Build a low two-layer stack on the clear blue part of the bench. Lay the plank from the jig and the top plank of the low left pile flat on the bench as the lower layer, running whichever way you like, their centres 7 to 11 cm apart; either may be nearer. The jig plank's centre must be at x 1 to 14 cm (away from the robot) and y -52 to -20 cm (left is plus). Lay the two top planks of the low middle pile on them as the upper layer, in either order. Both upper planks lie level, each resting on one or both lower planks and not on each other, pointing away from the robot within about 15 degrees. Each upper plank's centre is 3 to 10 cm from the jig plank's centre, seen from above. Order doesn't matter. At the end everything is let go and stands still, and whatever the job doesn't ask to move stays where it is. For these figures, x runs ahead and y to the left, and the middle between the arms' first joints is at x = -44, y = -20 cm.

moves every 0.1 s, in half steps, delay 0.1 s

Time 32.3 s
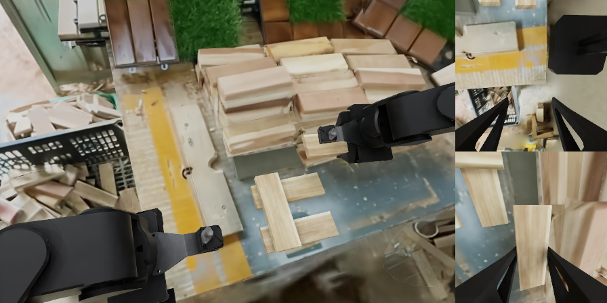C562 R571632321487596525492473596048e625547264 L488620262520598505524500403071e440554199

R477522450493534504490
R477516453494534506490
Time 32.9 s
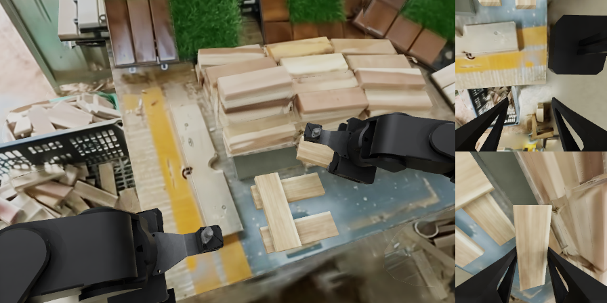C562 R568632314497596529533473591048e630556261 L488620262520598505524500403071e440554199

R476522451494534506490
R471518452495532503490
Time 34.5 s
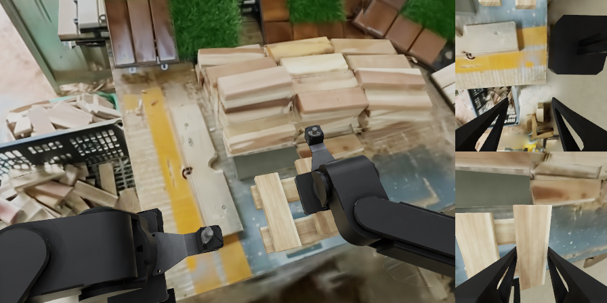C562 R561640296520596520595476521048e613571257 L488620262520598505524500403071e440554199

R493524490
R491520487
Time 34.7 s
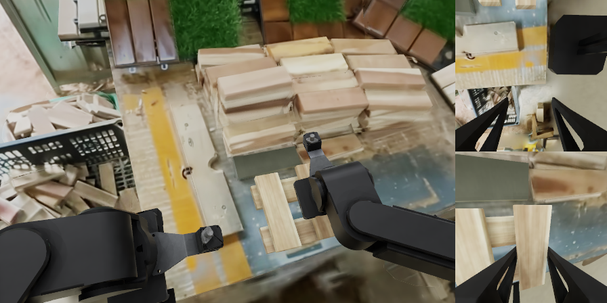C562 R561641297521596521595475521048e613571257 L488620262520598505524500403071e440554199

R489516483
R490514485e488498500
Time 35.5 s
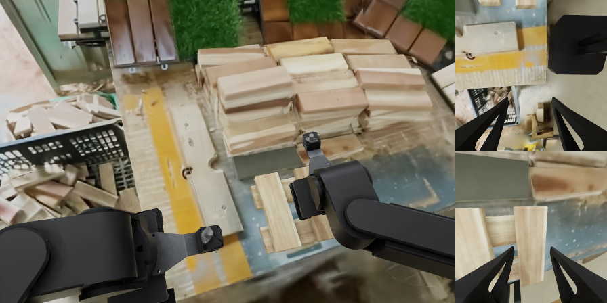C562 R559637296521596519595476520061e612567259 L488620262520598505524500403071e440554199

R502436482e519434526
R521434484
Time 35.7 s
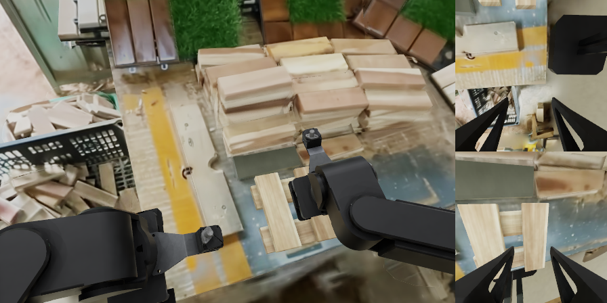C562 R559629294520596519595477520061e613559262 L488620262520598505524500403071e440554199

R522450479
R515462471
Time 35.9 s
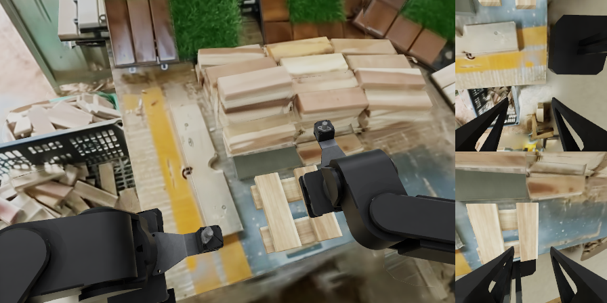C562 R561625293520596519595477520061e615557263 L488620262520598505524500403071e440554199

R509478480e511466510
R506490494e504474507
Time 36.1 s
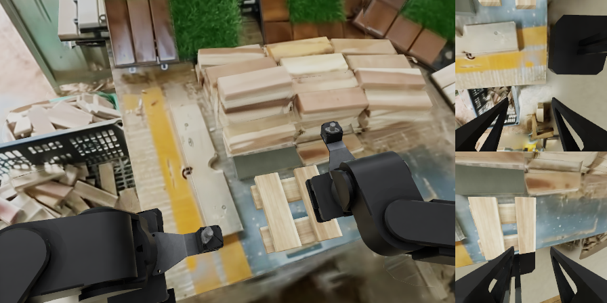C562 R561622291519596520595477521061e616554263 L488620262520598505524500403071e440554199

R505498497
R506504498
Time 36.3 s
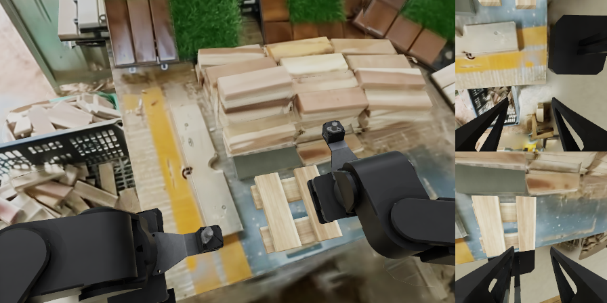C562 R561622291519596519595477521061e616552264 L488620262520598505524500403071e440554199

R505504497
R506504498
R505504497
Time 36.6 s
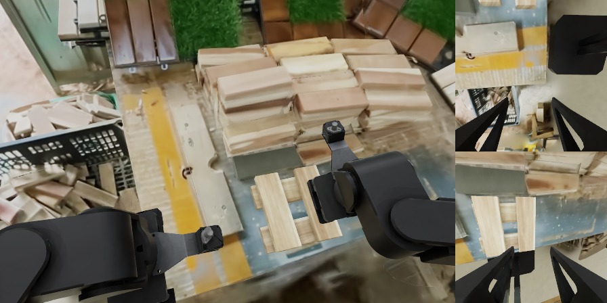C562 R561622291519596519595477522061e616552264 L488620262520598505524500403071e440554199

R503504498
R503502498
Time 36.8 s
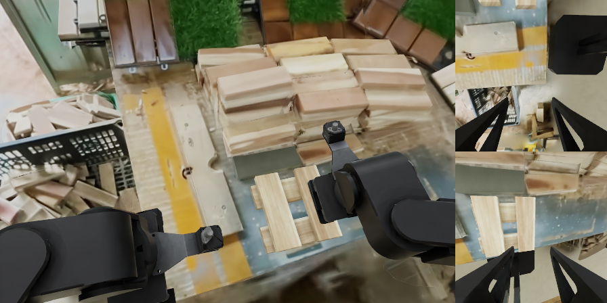C562 R561622291519596519595477521061e616552264 L488620262520598505524500403071e440554199

hold
hold
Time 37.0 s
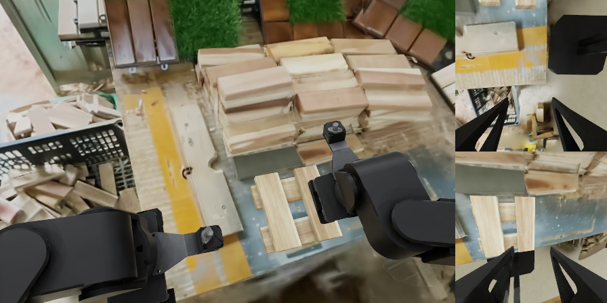C562 R562622291519596519595477521061e616552264 L488620262520598505524500403071e440554199

hold
hold
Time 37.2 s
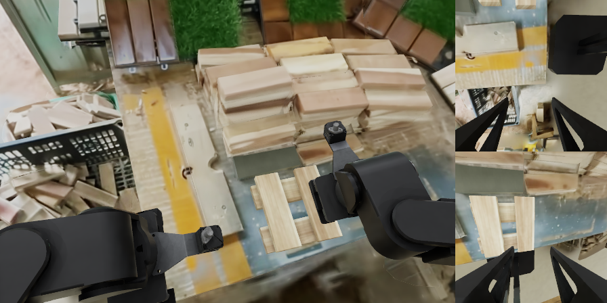C562 R562622291519596519595477521061e616552264 L488620262520598505524500403071e440554199

hold
hold
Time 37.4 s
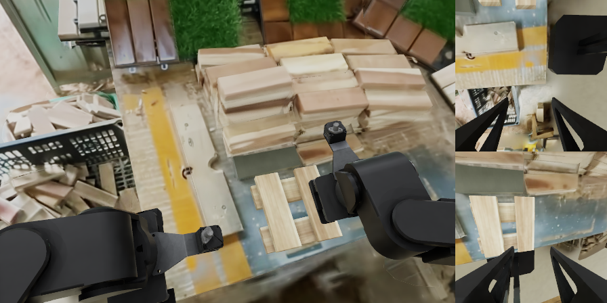C562 R562622291519596519595477521061e616552264 L488620262520598505524500403071e440554199

hold
hold
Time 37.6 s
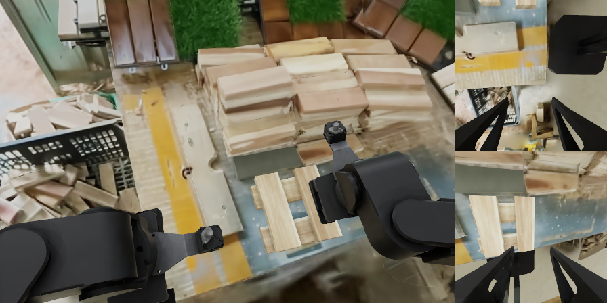C562 R562622291519596519595477521061e616552264 L488620262520598505524500403071e440554199

hold
hold
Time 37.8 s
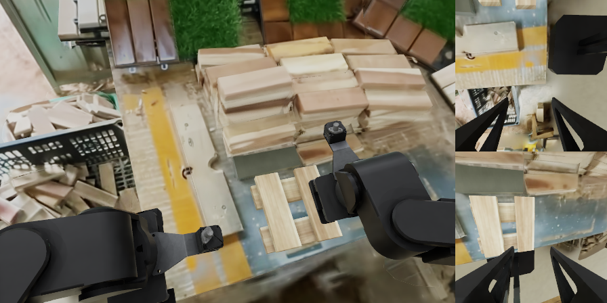C562 R562622291519596519595477521061e616552264 L488620262520598505524500403071e440554199

hold
hold
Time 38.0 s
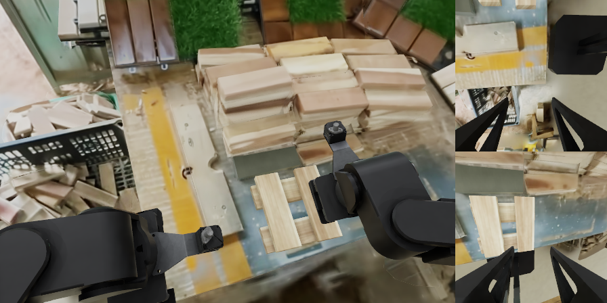C562 R562622291519596519595477521061e616552264 L488620262520598505524500403071e440554199

done
